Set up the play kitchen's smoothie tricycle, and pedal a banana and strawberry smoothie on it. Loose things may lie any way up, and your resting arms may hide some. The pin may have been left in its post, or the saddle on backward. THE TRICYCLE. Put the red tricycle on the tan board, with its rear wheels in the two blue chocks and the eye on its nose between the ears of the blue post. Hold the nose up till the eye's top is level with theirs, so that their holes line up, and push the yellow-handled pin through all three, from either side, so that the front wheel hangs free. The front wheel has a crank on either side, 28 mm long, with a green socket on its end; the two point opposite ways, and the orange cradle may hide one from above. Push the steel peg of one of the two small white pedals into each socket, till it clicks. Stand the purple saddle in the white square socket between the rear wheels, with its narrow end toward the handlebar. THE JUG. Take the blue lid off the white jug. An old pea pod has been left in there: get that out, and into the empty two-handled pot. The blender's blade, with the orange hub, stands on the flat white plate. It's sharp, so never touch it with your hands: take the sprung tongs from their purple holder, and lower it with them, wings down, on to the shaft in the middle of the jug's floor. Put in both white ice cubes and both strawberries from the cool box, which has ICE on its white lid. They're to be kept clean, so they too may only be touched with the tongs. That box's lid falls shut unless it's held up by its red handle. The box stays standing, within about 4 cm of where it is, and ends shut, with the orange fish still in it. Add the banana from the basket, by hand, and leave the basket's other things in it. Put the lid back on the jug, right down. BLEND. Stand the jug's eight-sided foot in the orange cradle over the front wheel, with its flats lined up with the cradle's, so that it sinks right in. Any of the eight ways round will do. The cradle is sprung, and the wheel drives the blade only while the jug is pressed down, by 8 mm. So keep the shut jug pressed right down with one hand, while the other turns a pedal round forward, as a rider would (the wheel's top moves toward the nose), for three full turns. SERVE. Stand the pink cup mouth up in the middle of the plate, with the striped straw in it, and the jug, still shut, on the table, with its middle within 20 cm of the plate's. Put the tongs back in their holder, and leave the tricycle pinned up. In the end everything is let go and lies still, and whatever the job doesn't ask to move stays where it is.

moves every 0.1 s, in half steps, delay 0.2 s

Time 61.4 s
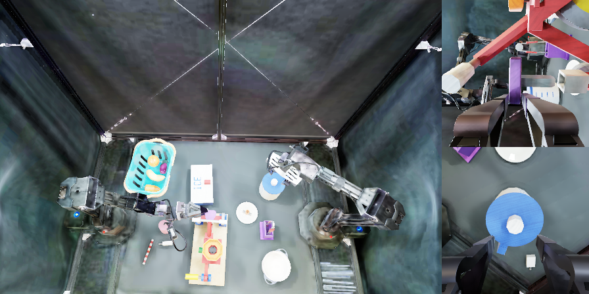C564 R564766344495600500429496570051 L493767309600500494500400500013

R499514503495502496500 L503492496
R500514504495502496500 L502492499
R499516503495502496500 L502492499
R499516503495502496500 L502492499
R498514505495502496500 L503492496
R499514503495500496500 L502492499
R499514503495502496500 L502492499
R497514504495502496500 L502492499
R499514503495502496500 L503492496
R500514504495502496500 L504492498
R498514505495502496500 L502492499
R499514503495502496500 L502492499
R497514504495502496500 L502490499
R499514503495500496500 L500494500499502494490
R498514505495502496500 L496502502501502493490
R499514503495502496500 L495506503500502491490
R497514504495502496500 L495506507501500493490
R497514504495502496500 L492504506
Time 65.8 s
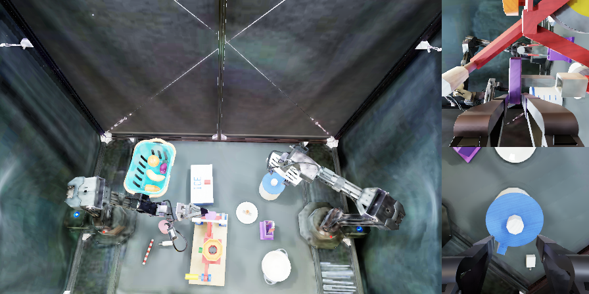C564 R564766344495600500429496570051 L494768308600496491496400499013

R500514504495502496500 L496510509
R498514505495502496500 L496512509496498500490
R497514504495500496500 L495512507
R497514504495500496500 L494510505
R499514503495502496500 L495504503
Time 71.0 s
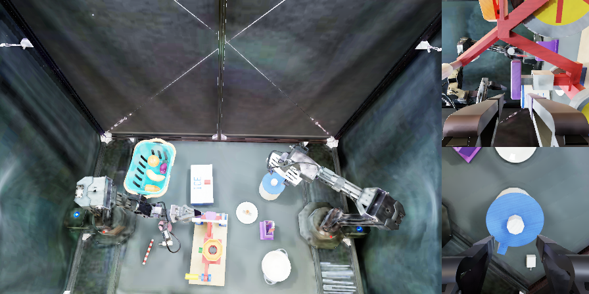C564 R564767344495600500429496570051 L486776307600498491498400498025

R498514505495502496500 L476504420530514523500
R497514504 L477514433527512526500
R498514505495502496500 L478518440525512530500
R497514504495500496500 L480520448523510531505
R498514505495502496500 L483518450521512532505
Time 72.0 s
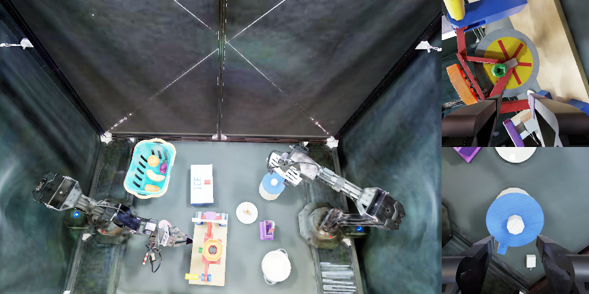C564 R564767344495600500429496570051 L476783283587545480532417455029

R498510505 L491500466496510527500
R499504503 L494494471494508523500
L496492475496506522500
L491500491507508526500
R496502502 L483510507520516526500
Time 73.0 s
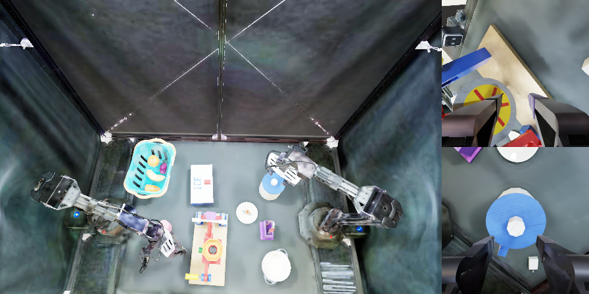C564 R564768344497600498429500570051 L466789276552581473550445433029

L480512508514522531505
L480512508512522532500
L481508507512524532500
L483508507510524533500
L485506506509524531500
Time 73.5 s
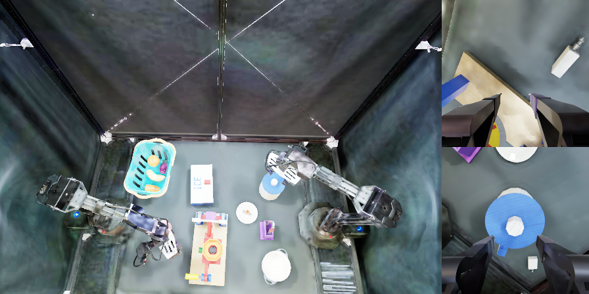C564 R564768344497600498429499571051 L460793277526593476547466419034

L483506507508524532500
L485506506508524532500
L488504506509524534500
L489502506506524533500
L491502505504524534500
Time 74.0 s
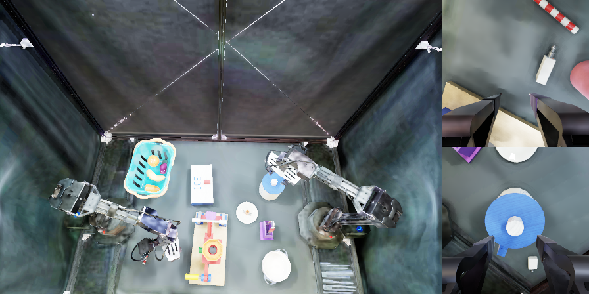C564 R564768344497600498429499571051 L456795278497598481536483408034

L491502505504524534500
L493502504504524534500
L495504503504524534500
L496502500502524535500
L497502499502524535500
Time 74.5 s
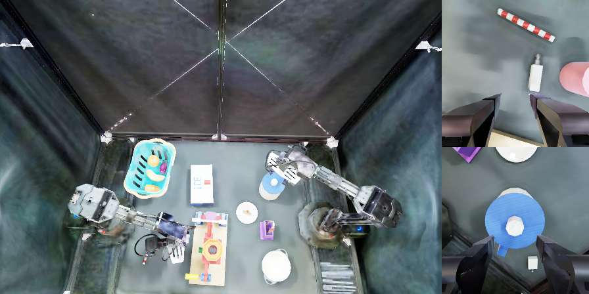C564 R564768344497600498429499571051 L453797279469594488520495402034

L497498499500516522500
L497496499501510511500
L499494498
L498492496
L499492498
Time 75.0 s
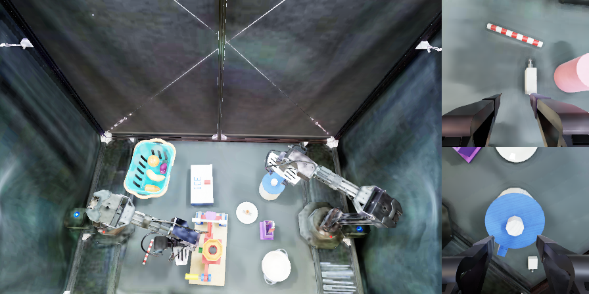C564 R564768344497600498429499571051 L453799279451587495510499400034

L499494498
L499494498
L499492498
L501494497
L501492497
L499494498
L498494496
L499492498
L498494496
L499494498
L499494498
L499494498
L499492498
L499492498
L501492497
L499494498
L499494498
L499494498
L499492498
L499494498
L499494498
L499494498
L501492497
L498494496
L499494498
L499494498
L494498523496500497500
L489506548494500497500
L490502546495498496500
L484512526
L477522503498500501500
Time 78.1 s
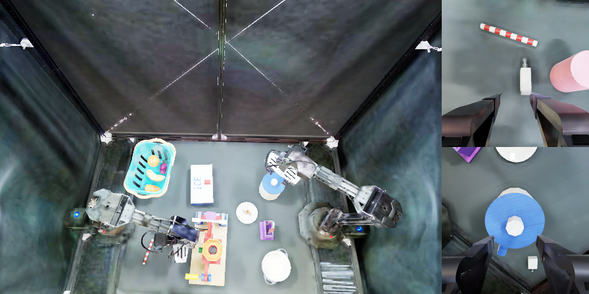C564 R564768344497600498429499571051 L452800283452587494508498400034

L473528496
L479518495
L481516494
L480516497
L478516498
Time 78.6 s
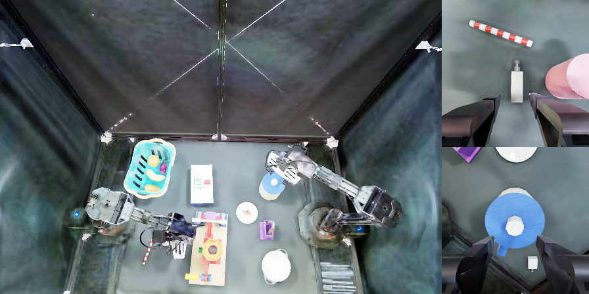C564 R564768344497600498429499571051 L450805285453588493510497401034

L478514498
L480514497
L483514498
L485508497
L487502498
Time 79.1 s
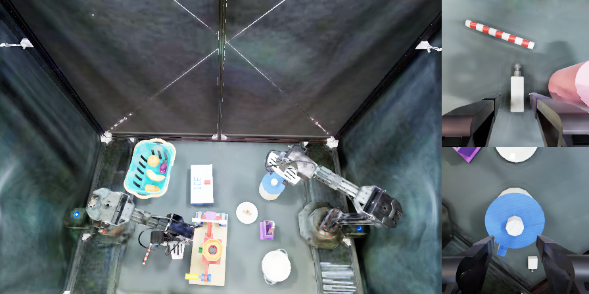C564 R564768344497600498429499571051 L447808285453588493510497401034

L490500498
L493498499
L496494502500500500500
L496494502500500500466
L496494500500500500466
L496494502500500500480
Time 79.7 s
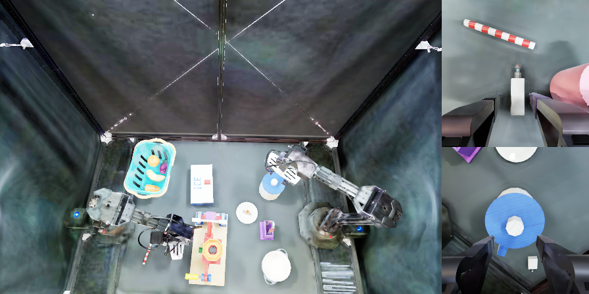C564 R564768344497600498429499571051 L447809284453588493510497401027

L496494500500502500486
L496494500500500500486
L496494500500500500486
L496494502
L494494501
L494494501
L496494500
L496494500
L496492500
L496494502
L496494502
L494494501
L496494500
L496494502
L496494500
L496494502
L496464500
L497434499502498499490
L503442496508484494490
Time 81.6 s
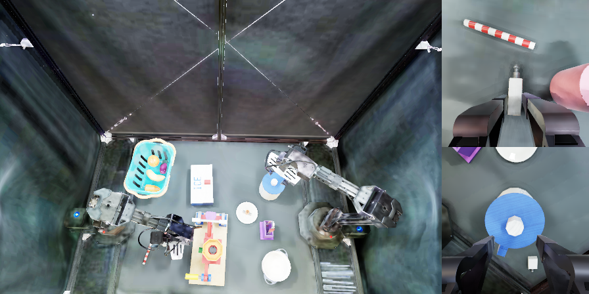C564 R564768344497600498429499571051 L447809284452588493510497401014

L508466494512470489490
L510486493515464485490
L507490492515462485490
L504492491513462486490
L505492493514462488490
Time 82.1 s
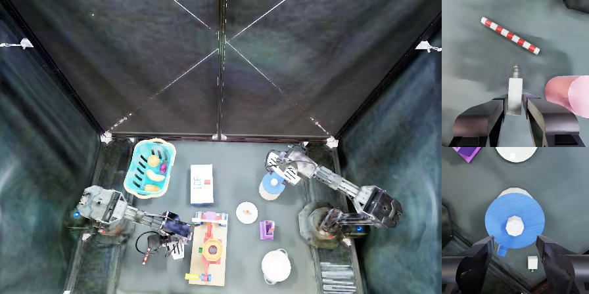C564 R564768344497600498429499571051 L448802284459591492529504404014

L505492493512460489490
L504492491510460488490
L506492490510460488490
L506492490510460488490
L506492490508460489490
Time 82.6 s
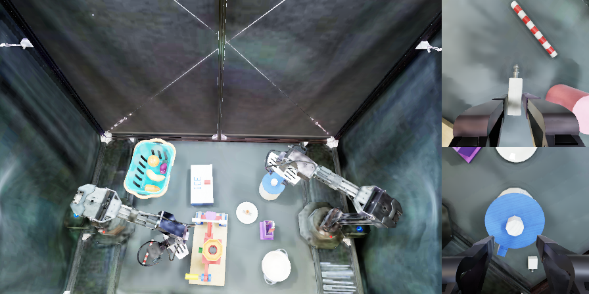C564 R564768344497600498429499571051 L451801282470595490559510420014

L507490492507460487490
L504492491505460488490
L506490490505458488490
L507490492503458489490
L506490490503458489490
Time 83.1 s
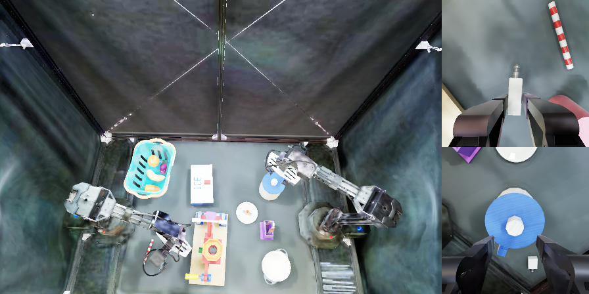C564 R564768344497600498429499571051 L454801281482598488583509444014

L507488492502458490490
L507488492502458490490
L507488492499458489490
L509488491499458489490
L509488491497458490490
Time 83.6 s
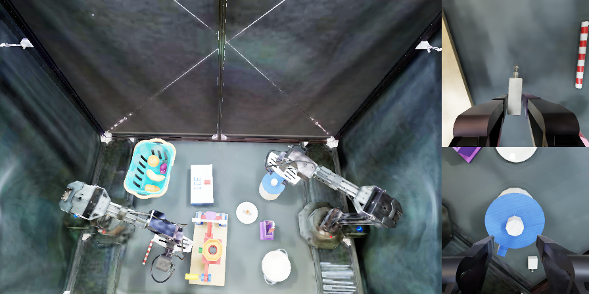C564 R564768344497600498429499571051 L456799279493599487597504476014

L508488489497458490490
L509486491497458490490
L509484491494458489490
L508484494495458491490
L510486493493458490490
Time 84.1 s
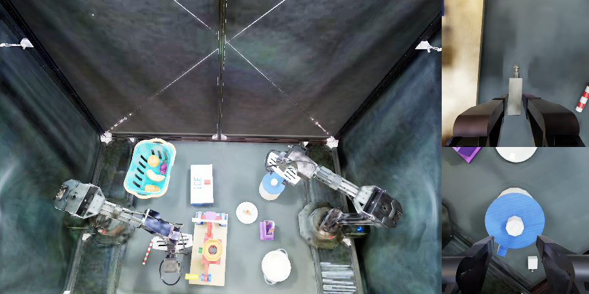C564 R564768344497600498429499571051 L459797278504599485599497510014

L508486494493458490490
L510484493493458490490
L510484493491458491490
L510484493489460492490
L510482493489460492490
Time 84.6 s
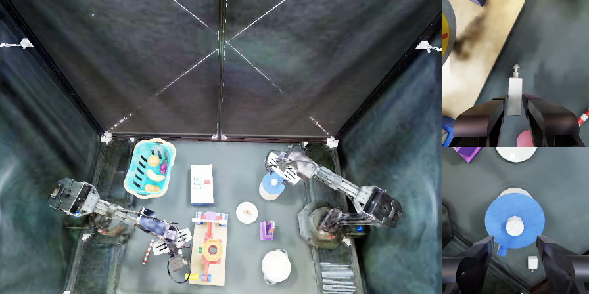C564 R564768344497600498429499571051 L462795276515597483590494544014

L508482494488458490490
L509482495486458491490
L511482494486460491490
L511480494485460492490
L508480494485460492490
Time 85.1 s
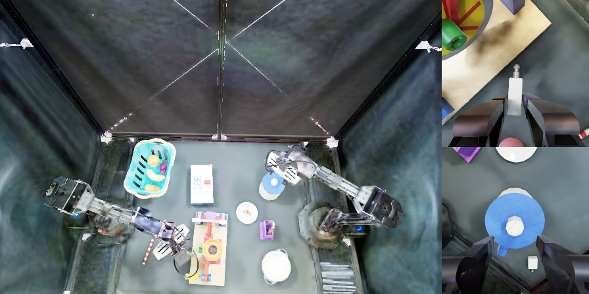C564 R564768344497600498429499571051 L465792276525595481570495572014

L511480494482460491490
L511480494482462491490
L509480495483460493490
L507480496481460494490
L509480495480462492490
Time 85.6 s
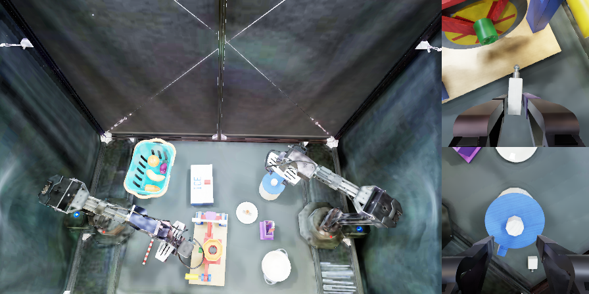C564 R564768344497600498429499571051 L468788275535591479543504590014

L507480496480464492490
L508478498478464493490
L507478496477464494490
L505484497484476495490
L504492498494490497490
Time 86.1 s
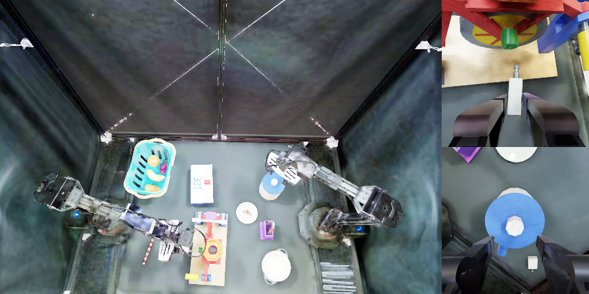C564 R564768344497600498429499571051 L470784275545587477514519597014

hold
hold
hold
hold
L500496500
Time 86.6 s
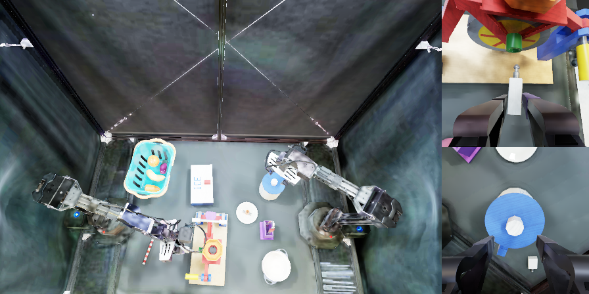C564 R564768344497600498429499571051 L470783275547585477506523597014

hold
hold
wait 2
L510500502499500498490
L521500501498498496490
L524500503
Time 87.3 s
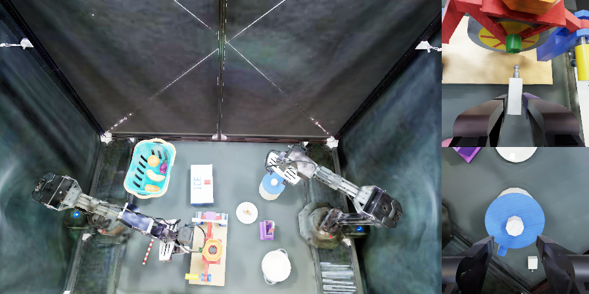C564 R564768344497600498429499571051 L470782275548585476507523597014

L524500503
L528496506500498496490
L528494506500496496490
L521494505
L516494505
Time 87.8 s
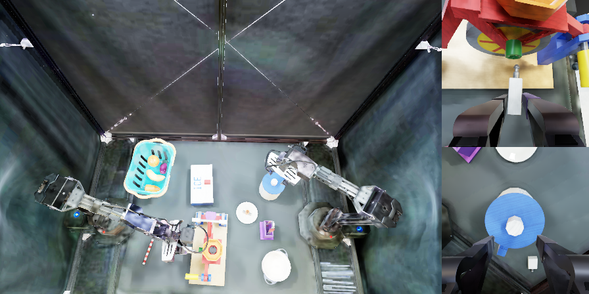C564 R564768344497600498429499571051 L473784274549584476507523597014

L507492501499500498490
L503490496500502500490
L504490498
L504490500
L507488501
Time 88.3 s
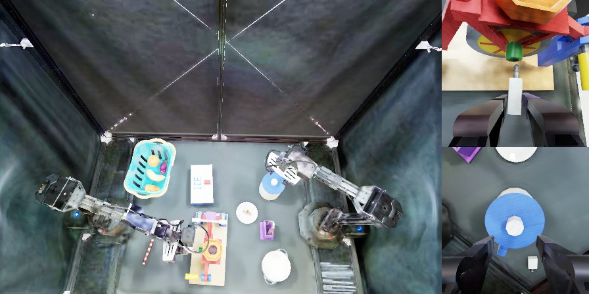C564 R564768344497600498429499571051 L473784274548584477506523597014

L507490501
L509490500
L509488500
L509490500
L509490500
L508490498
L509490500
L509488500
L509490500
L509490500
L509490500
L508490498
L508490498
L509488500
L509488500
L516490501
L524490503500498496490
L527492504
L525494505498496496490
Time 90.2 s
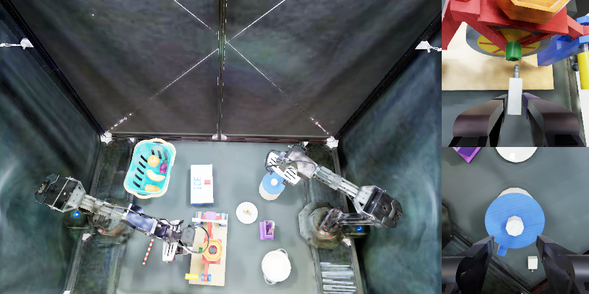C564 R564768344497600498429499571051 L473784274548584476507523597014

L527494504
L527494504
L527490504
L520492503
L516492505
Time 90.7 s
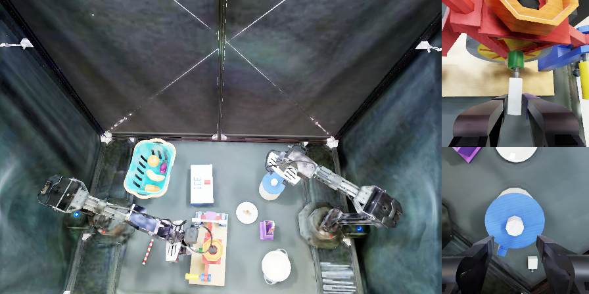C564 R564768344497600498429499571051 L477784274549584477506523597014

L511492503
L507490501
L508490503
L510488502
L508490503
L510488502
L508490503
L508490503
L508490503
L508490503
L508488503
L508492503
L508492503
L508488503
L508490503
L508490503
L510488502
L515490503
L521492505
L527490504
L530488505500500496490
L527484504
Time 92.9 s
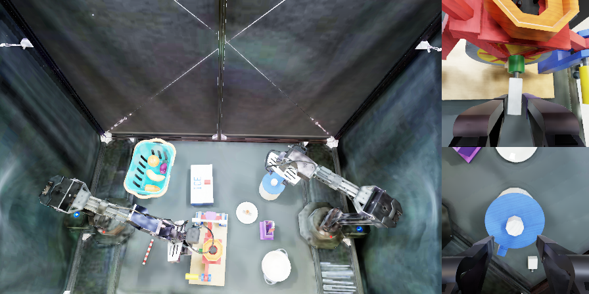C564 R564768344497600498429499571051 L478784274549584477506523597014

L524484508499498494490
L524482508498496492490
L527478509497496490490
L522480507498496492490
L522480509498496492490
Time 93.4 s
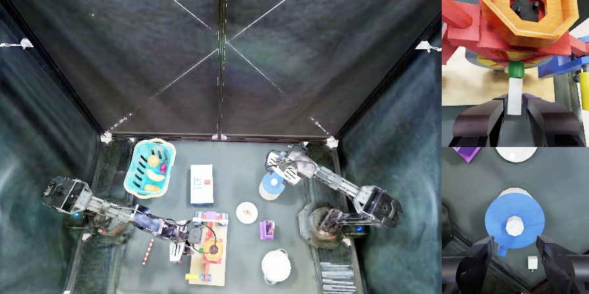C564 R564768344497600498429499571051 L480783274549584477507523597014

L518484504499498494490
L513488504500498496490
L510490502499500498490
L504494500
L507492501
L507492501
L506492503
L507492501
L507492501
L507492501
L508492503
L506492503
L508492503
L507492501
L508492503
L508492503
L508492503
L507492501
L505494502
L505492502
L508490503
L508492503
L505494502
L507492501
L507492501499500498520
L505492502500500500520
L507492501500500500516
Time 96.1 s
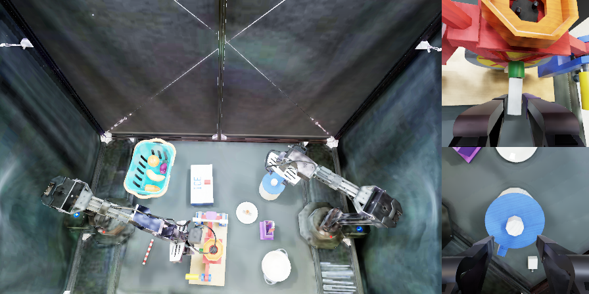C564 R564768344497600498429499571051 L480784274549584476507523597015

L504496503
L505498504
L505498504
L505496504
L504496503
L504498503
L504498503
L502498504
L504498503
L502498504
L502498504
L504498503
L502498504
L504498503
L504498503
L504498503
L502498504
L488472508
L472448512503502501500
L462438501505504497494
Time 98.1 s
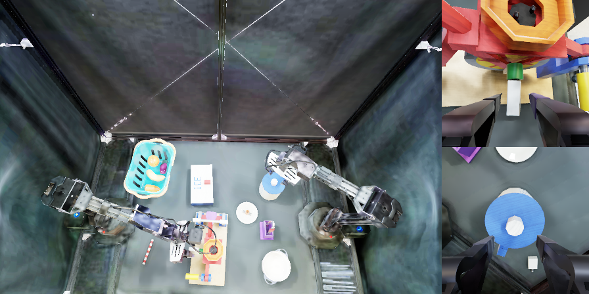C564 R564768344497600498429499571051 L480782274549584476507523597032

L458446488511504494494
L461470455515508490482
L462494432520514490485
L468508433520514492491
L478518435522514491492
